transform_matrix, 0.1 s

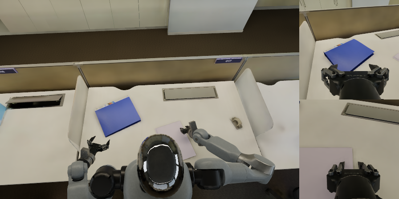R 424 -259 22, 56 15 -82, 27 -96 0, 44. L 308 333 199, 80 -23 -55, -28 -96 -1, 102. Camera -108 33 1344, 52 -2 -85, -5 -100 0
right matrix: 0.784 0.273 0.558 0.424 0.225 -0.962 0.155 -0.259 0.579 0.004 -0.815 0.022; gripper: 0.044
left matrix: 0.523 -0.284 0.804 0.308 -0.160 -0.959 -0.235 0.333 0.837 -0.006 -0.547 0.199; gripper: 0.102

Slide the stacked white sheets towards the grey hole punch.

right matrix: 0.786 0.274 0.554 0.422 0.226 -0.962 0.154 -0.259 0.575 0.004 -0.818 0.020
